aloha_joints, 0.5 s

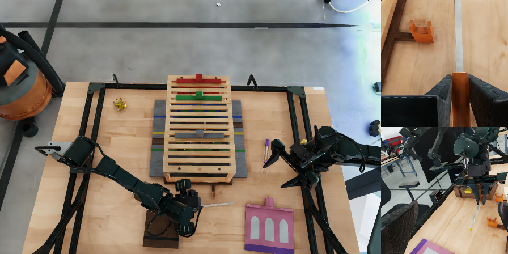R joints -4 3 10 -15 -38 13, -89 -256 216, -54 84 -10, 82 49 -29, 80. L joints -25 122 73 -6 -21 -26, -169 -9 36, 8 -64 -77, -99 -11 -1, 14. Camera -297 12 1047, 41 1 -91, 2 -100 0
[-0.441, 2.121, 1.269, -0.111, -0.363, -0.454, 0.17, -0.073, 0.056, 0.171, -0.261, -0.662, 0.220, 1.00]

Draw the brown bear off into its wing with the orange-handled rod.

[-0.444, 2.122, 1.279, -0.120, -0.364, -0.464, 0.00, -0.073, 0.056, 0.171, -0.261, -0.662, 0.220, 1.00]
